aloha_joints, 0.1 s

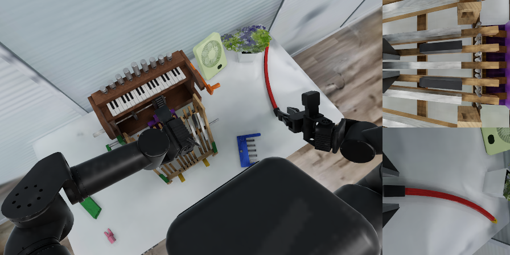R joints -70 -101 144 -122 -78 -27 -34, 235 -461 65, 66 -18 -72, -24 -97 2, 36. L joints -74 19 -109 -102 157 1 71, 318 -26 71, -1 0 -100, 0 -100 0, 15. Camera 163 28 848, 26 -16 -95, -52 -85 0
[-1.288, 0.326, -1.909, -1.776, 2.742, 0.013, 1.239, 0.14, -1.223, -1.765, 2.515, -2.134, -1.365, -0.468, -0.590, 0.34]

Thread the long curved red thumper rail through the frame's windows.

[-1.321, 0.349, -1.876, -1.839, 2.773, -0.004, 1.285, 0.13, -1.231, -1.655, 2.579, -2.061, -1.405, -0.561, -0.607, 0.35]
